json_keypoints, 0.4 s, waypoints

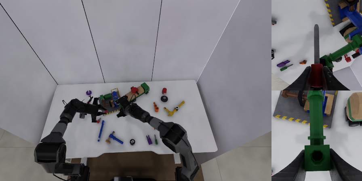R 363 61 140, 43 31 -85, 59 -81 0, 28. L 320 182 201, 25 -58 -78, 95 0 31, 15. Camera -105 -28 1071, 56 1 -83, 2 -100 -1
{"right": {"points": [311.6, 23.9, 242.2, 348.8, 80.4, 140.3, 377.0, 41.6, 140.3]}, "left": {"points": [290.3, 250.9, 294.6, 336.9, 181.7, 206.6, 303.3, 181.8, 195.8]}}

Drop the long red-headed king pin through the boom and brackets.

{"right": {"points": [311.3, 24.1, 242.1, 356.8, 69.3, 140.2, 368.5, 53.1, 140.2]}, "left": {"points": [371.1, 234.1, 326.9, 425.7, 149.8, 260.5, 407.5, 141.6, 259.0]}}
